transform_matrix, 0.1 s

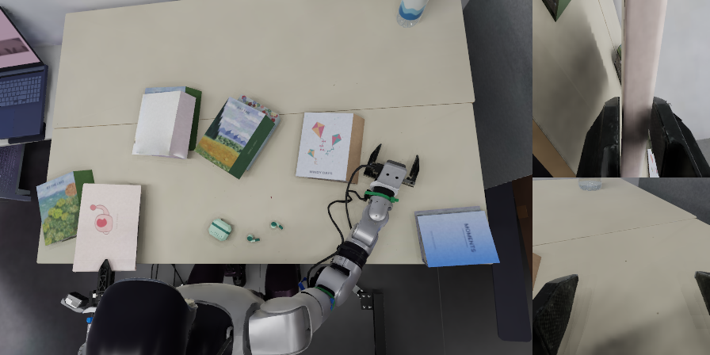R 349 -409 35, 89 -40 -21, -39 -92 5, 82. L 89 316 71, 100 3 -6, 6 -29 95, 16. Camera 134 -206 870, 19 14 -97, -1 -99 -15
right matrix: 0.216 -0.394 0.893 0.349 -0.036 -0.918 -0.396 -0.409 0.976 0.054 -0.212 0.035; gripper: 0.082
left matrix: -0.007 0.063 0.998 0.089 0.956 -0.294 0.025 0.316 0.295 0.954 -0.059 0.071; gripper: 0.016

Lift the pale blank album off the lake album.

right matrix: 0.216 -0.394 0.893 0.349 -0.036 -0.918 -0.396 -0.409 0.976 0.053 -0.213 0.035
left matrix: 0.064 0.044 0.997 0.076 0.978 -0.199 -0.054 0.293 0.196 0.979 -0.056 0.055; gripper: 0.000
